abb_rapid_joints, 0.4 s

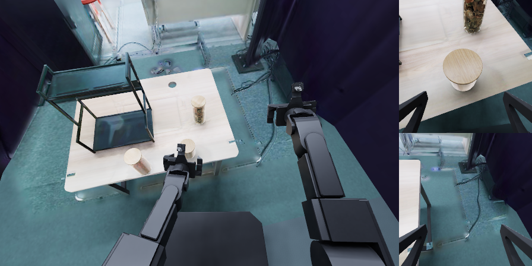R joints -5 8 -1 -86 1 -1 34, 601 -274 268, 83 -11 -55, -4 -99 15, 99. L joints -7 2 -16 69 2 9 -12, 475 94 106, 77 -10 -63, -12 -99 1, 99. Torso joints 20. Base. Camera 218 25 790, 47 2 -88, -1 -100 -2
T_ROB_R: MoveAbsJ [-5.0,7.6,-0.5,-85.5,1.1,-0.9,34.3], vmax, fine, tool0;
T_ROB_R: g_MoveTo 99.3;
T_ROB_L: MoveAbsJ [-6.5,1.8,-16.1,69.3,1.7,9.3,-12.2], vmax, fine, tool0;
T_ROB_L: g_MoveTo 99.4;
Set_torso [20.0];
Set_base [0.0,0.0,0.0];

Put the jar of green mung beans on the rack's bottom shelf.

T_ROB_L: MoveAbsJ [-6.5,1.5,-16.3,69.1,1.7,9.4,-12.2], vmax, fine, tool0;
Set_base [-0.1,0.1,0.0];
